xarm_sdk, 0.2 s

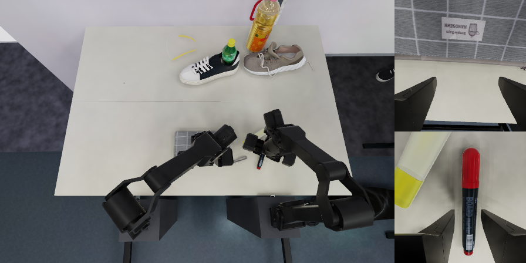R 234 -221 24, 0 0 -100, -39 -92 0, 29. L 199 14 60, 1 -2 -100, 5 -100 2, 72. Camera 63 54 866, 30 -2 -95, -2 -100 1
right.set_servo_cartesian([234.0, -220.6, 24.0, 179.8, 0.0, -23.0])
right.set_gripper_position(289)
left.set_servo_cartesian([199.2, 14.2, 59.5, 178.8, -0.8, 3.1])
left.set_gripper_position(710)

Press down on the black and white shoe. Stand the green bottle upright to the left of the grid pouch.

right.set_servo_cartesian([243.3, -216.7, 67.0, 180.4, -1.7, -22.0])
right.set_gripper_position(592)
left.set_servo_cartesian([233.7, 22.1, 108.0, 177.6, -4.9, -0.1])
left.set_gripper_position(267)
